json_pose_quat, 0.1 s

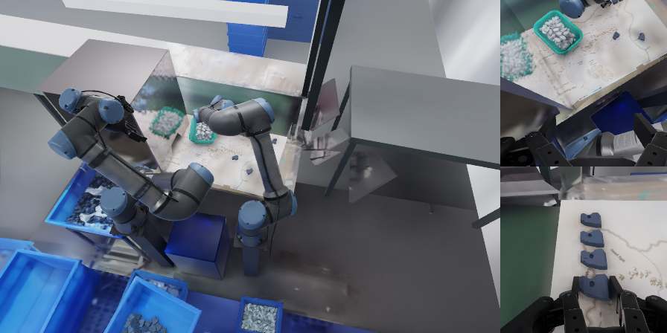R 614 -260 24, -14 -73 -67, -98 19 0, 36. L 221 192 415, 35 -29 -89, -63 -78 1, 87. Camera -462 -342 1250, 56 6 -83, 10 -99 0
{"right": {"position": [0.614, -0.260, 0.024], "rotation": [0.313, 0.581, -0.706, 0.258], "gripper": 0.036}, "left": {"position": [0.221, 0.192, 0.415], "rotation": [0.083, 0.917, -0.322, 0.220], "gripper": 0.087}}

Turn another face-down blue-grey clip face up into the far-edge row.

{"right": {"position": [0.614, -0.260, 0.017], "rotation": [0.314, 0.581, -0.705, 0.257], "gripper": 0.000}, "left": {"gripper": 0.088}}
